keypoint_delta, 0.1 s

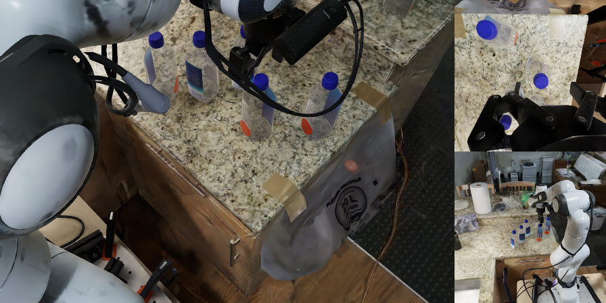R 63 652 546, 1 100 0, -70 0 -72, 88. Camera 854, 0 86 50, 100 0 0

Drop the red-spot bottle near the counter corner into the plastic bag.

R503525504472500472526500528
